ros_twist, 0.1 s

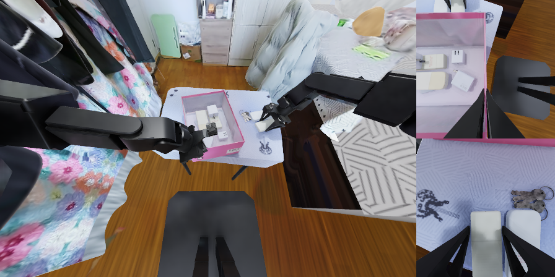R 553 -249 16, -10 42 -90, 97 25 1, 57. L 386 37 95, 11 -55 -82, -98 -19 -1, 2. Base. Camera 220 24 472, 49 0 -87, 0 -100 0

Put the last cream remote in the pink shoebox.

right_twist: {linear: {x: 0.000, y: 0.000, z: 0.000}, angular: {x: 0.00, y: 0.00, z: 0.00}}
right_gripper: {position: 0.057}
left_twist: {linear: {x: 0.000, y: 0.000, z: 0.000}, angular: {x: 0.00, y: 0.00, z: 0.00}}
left_gripper: {position: 0.000}
cmd_vel: {linear: {x: 0.000, y: 0.000}, angular: {z: 0.00}}
